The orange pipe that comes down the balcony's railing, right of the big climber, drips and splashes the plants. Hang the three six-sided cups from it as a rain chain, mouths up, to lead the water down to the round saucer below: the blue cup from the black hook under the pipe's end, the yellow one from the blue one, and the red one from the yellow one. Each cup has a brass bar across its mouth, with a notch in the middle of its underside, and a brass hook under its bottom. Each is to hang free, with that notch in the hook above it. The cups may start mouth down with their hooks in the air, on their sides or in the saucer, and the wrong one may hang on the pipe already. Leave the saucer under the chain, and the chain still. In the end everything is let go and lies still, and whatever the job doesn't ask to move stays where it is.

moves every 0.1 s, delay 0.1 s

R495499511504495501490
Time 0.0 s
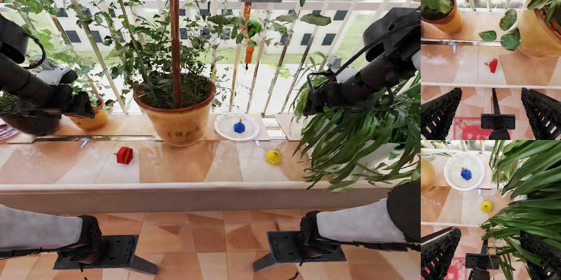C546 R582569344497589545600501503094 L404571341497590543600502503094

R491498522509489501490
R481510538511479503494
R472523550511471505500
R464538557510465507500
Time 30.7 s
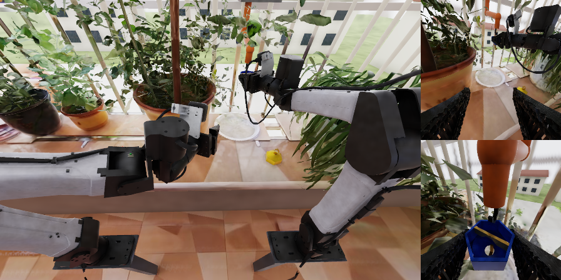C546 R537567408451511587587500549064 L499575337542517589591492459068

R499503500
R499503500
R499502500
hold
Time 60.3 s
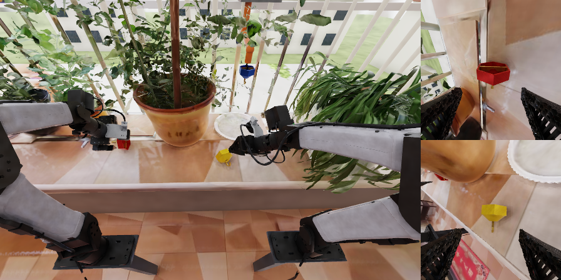C546 R528619350438571534578552535092 L398620370498586552503552415094

R500508506501503498500
R500508506501503498500
R500508506501503498500
R500508505500502498500
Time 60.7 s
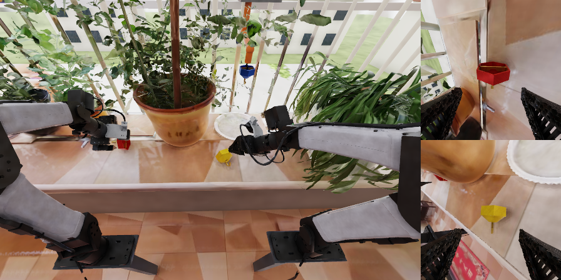C546 R528620351438571535579551535092 L398620370498586552503552415094

R501507502
R501505500
R500502499
R500502498
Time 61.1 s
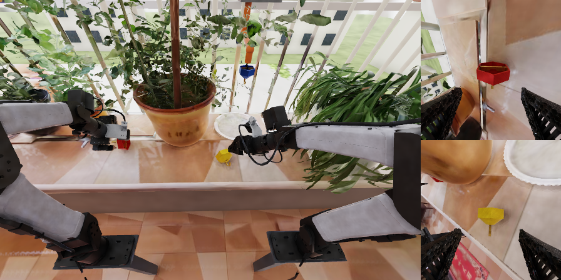C546 R528621352440571536580550534092 L398620370498586552503552415094

R500502497
R501502497
R501503497
R501502498
R500501498
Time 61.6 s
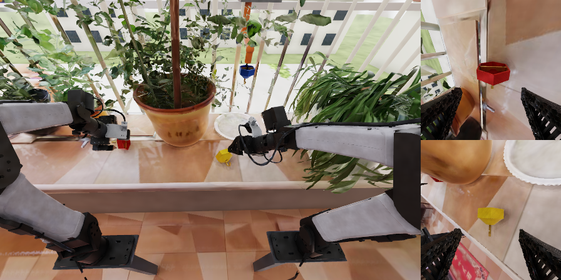C546 R528621352440572536580550534092 L398620370498586552503552415094

hold
hold
R502508483490496498500
R504515468480493497500
R501511478475491495500
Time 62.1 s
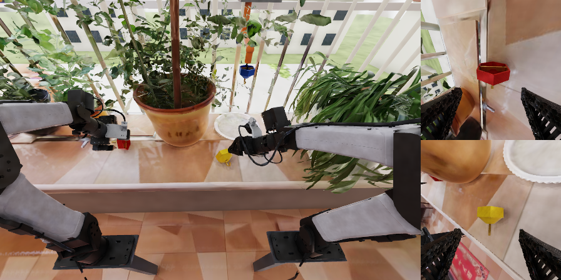C546 R528624349441574531580550532092 L398620370498586552503552415094

R497500496475490495500
R485491528488492497500
R478492544498495499500
R478512525497497499500
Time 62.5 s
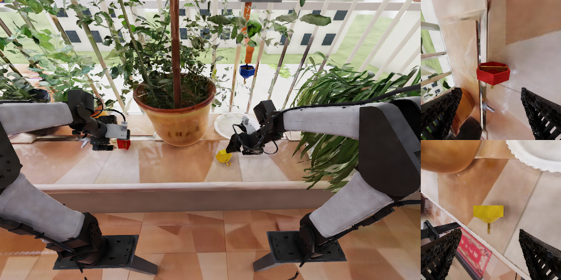C546 R525624357443581517581551529092 L398620370498586552503552415094

R481527505495498498500
R482527497495498498500
R483522500497499499500
R490514503
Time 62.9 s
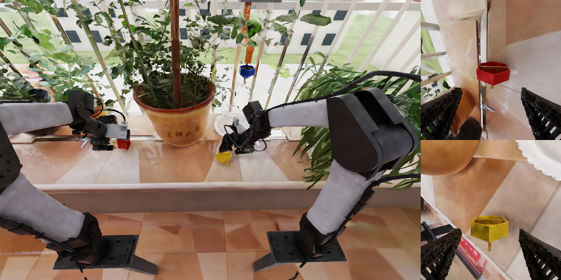C546 R519632357444582511581551530092 L398620370498586552503552415094

R495507504
R499502504
R500501503
R500502502
